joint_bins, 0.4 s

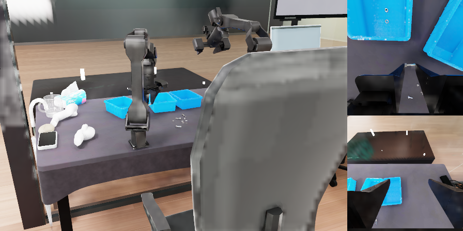R joints 0 70 73 -44 1 1, 354 -235 270, 75 -1 -66, -3 -100 -1, 85. L joints -26 93 65 -57 0 -45, 269 98 71, 8 -4 -100, 33 -94 6, 21. Camera -1027 516 521, 86 -36 -35, -38 -92 0

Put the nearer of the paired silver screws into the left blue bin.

128 128 128 128 128 128 253 177 139 151 122 128 144 50
